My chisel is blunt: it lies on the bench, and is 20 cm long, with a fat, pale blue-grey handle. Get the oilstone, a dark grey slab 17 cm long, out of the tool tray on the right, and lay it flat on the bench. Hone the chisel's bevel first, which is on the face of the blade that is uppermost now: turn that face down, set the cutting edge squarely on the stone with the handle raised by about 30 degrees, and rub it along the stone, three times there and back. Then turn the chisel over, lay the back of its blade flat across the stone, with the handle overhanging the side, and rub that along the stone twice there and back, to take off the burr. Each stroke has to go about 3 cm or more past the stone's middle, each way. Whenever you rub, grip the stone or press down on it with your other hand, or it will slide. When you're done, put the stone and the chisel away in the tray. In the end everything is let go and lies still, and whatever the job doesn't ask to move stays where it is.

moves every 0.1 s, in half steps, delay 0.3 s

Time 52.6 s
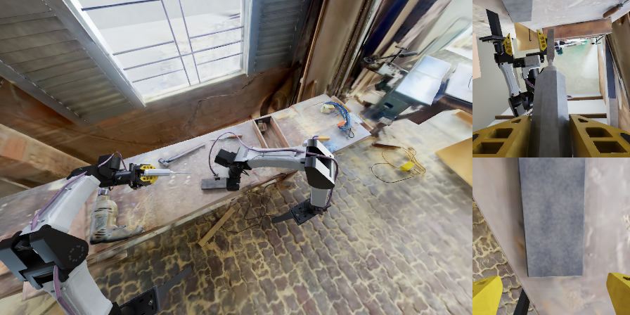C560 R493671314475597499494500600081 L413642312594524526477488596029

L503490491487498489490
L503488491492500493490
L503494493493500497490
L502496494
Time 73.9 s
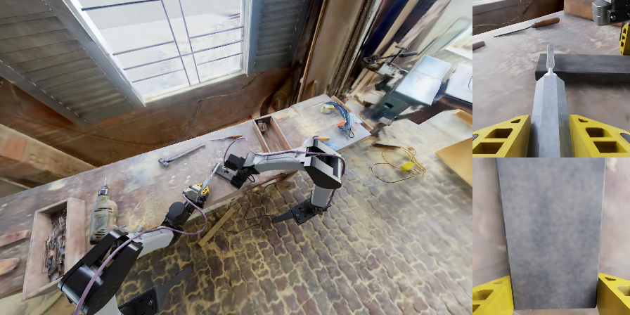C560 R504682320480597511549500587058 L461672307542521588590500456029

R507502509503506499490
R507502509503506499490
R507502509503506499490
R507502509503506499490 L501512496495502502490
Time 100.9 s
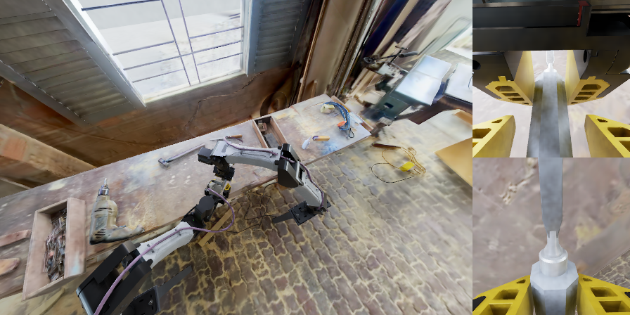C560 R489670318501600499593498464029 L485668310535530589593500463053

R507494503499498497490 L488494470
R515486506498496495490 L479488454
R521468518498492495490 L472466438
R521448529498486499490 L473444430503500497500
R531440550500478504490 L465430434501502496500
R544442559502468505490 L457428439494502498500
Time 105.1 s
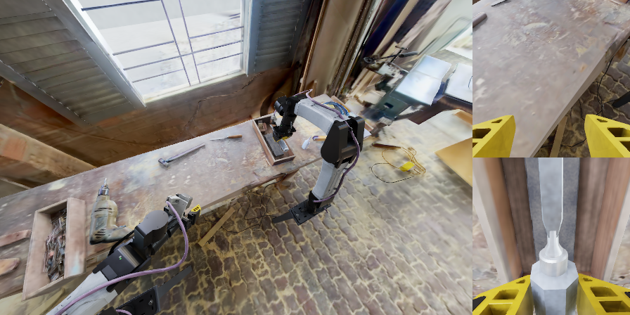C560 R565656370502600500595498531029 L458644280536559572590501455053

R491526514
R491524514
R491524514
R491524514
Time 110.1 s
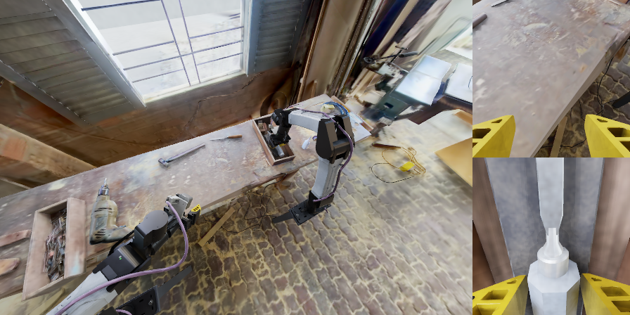C560 R566676372501600498595499531040 L458644280536559573590501455053

R499478504
R499456504
R498434506
R498408506508500501511
R500388500510500502511
R503370491518502504518
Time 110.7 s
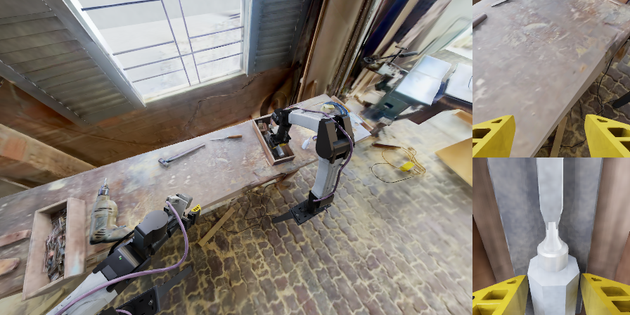C560 R566675372502600497595499531040 L458644280536559573590501455053

R505356487527502508513
R506352479536502511513
R505356476544500514507
R505376476542500514500
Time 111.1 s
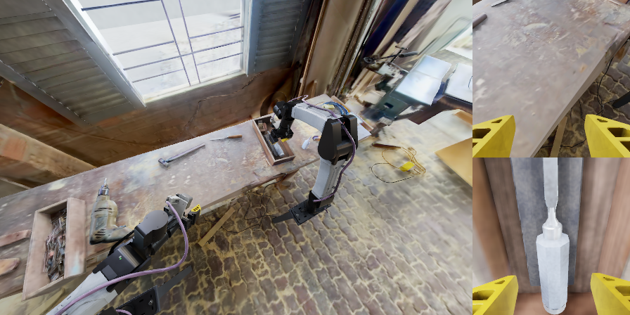C560 R565663372500600500595499531059 L458644280536559573590501455053

R502398477538500512500
R499434491527500508500
R496464499518500504500
R493480506512500502500
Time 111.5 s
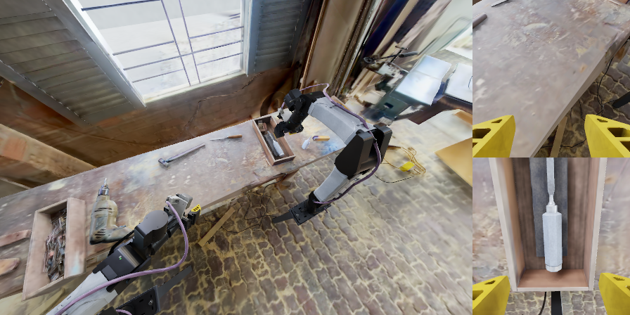C560 R567642368494598519595500531069 L458644280536559573590501455053

R495484507510500502500
R495484509510500502500
R495484509510500502500
R495484507510500502500
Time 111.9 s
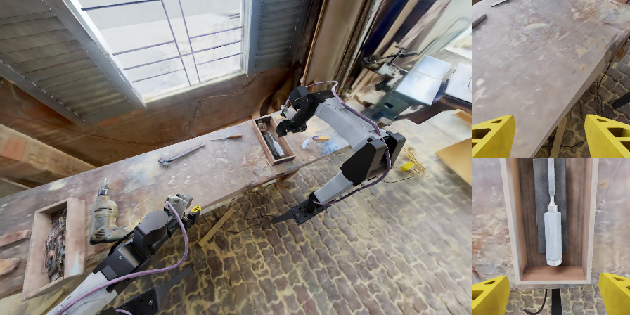C560 R567638366492597524595500531069 L458644280536559573590501455053

R498486506508502501500
R501488503506502500500
R502492501
hold
hold
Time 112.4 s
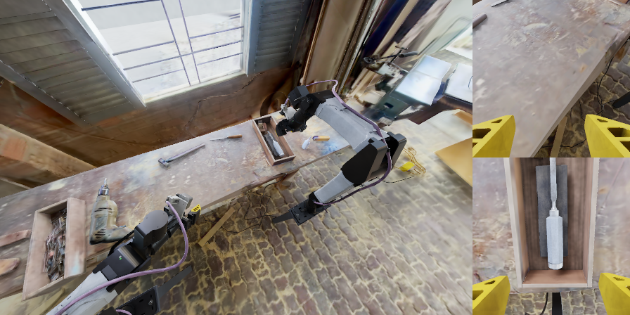C560 R566636367492596527595500531069 L458644280536559573590501455053

hold
hold
hold
hold
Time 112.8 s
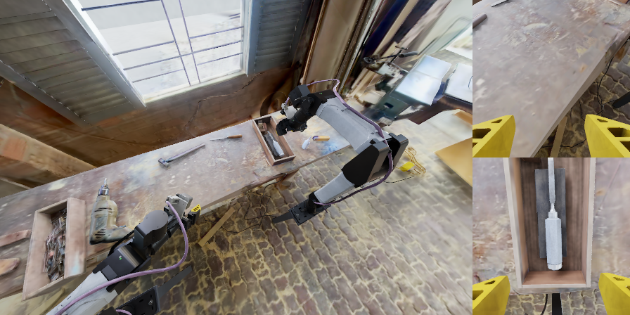C560 R566636367492596528595499530069 L458644280536559573590501455053

hold
hold
hold
hold
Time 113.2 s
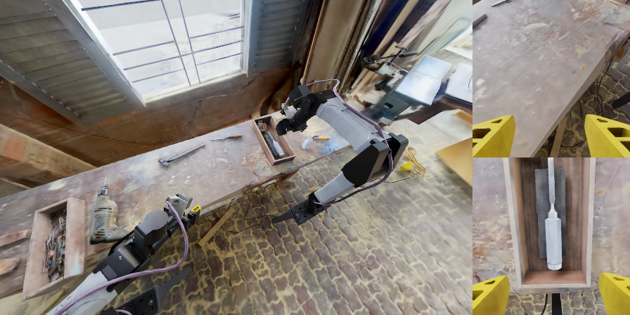C560 R566636367492596528595499530069 L458644280536559573590501455053

hold
hold
hold
hold
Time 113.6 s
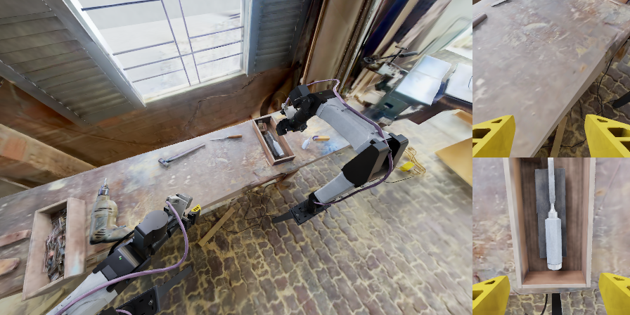C560 R566636367492596528595499530069 L458644280536559573590501455053

done
